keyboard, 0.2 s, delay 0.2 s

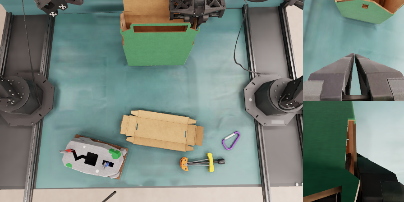R 142 513 346, 6 100 -8, 100 -6 4, 2. L -174 381 332, 45 89 12, 25 0 -97, 0. Camera 681, 2 98 19, 100 -2 0

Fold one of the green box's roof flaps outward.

R> f6 x2 L> r1 w1
